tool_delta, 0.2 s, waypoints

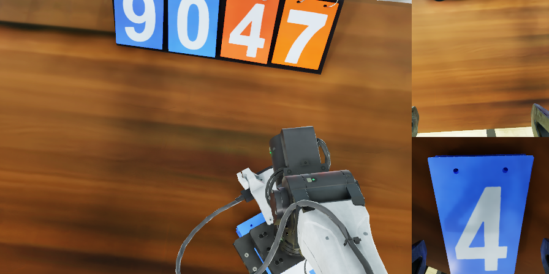R 118 799 157, 0 100 0, 87 0 49, 98. L -306 538 238, 7 87 48, 99 1 -16, 98. Camera 861, 1 93 38, 100 -1 0

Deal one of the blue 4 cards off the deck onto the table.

R499501508500500500500
